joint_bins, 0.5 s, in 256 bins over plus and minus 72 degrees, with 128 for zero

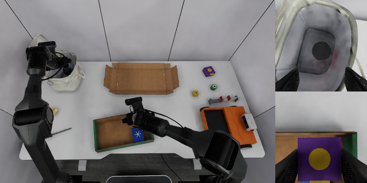R joints 57 112 -76 -26 45 61, 295 17 95, 41 8 -91, 18 -98 -1, 52. L joints 10 124 -119 -1 63 1, 534 401 182, 43 8 -90, 18 -98 0, 61. Camera 10 19 856, 49 -1 -87, -1 -100 0

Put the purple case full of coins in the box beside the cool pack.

128 132 131 125 122 133 28 128 128 128 128 128 128 158
